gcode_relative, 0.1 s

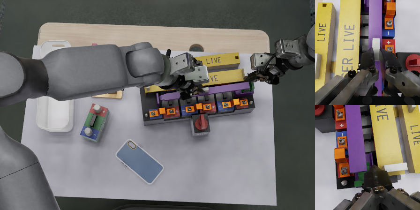R 494 -205 114, -7 47 -88, 99 16 0, 0. L 454 -74 140, 8 -56 -82, -99 -16 1, 9. Camera 108 43 1230, 26 1 -97, 4 -100 0

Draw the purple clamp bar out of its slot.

T2 G91 G1 X-9.5 Y-4.6 Z3.2 A0.0 B0.0 C-0.2 S0.0
